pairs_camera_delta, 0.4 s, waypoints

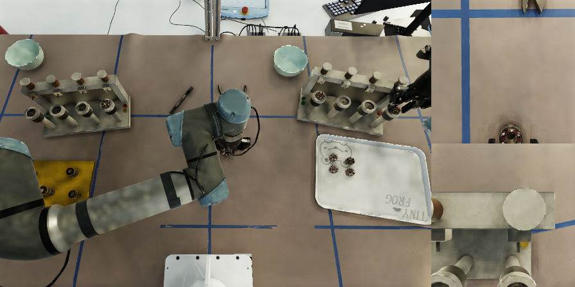R 578 -113 745, 0 35 94, 98 21 -8, 39. L 40 24 809, 0 35 94, 100 1 0, 39. Camera 802, 0 -35 -93

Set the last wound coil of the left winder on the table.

R: position x=+1 y=+2 z=+0 rotation rx=-0.6 ry=-0.2 rz=+0.0 grip=-39 | L: position x=-36 y=-26 z=-45 rotation rx=+0.0 ry=-0.1 rz=-0.2 grip=+1
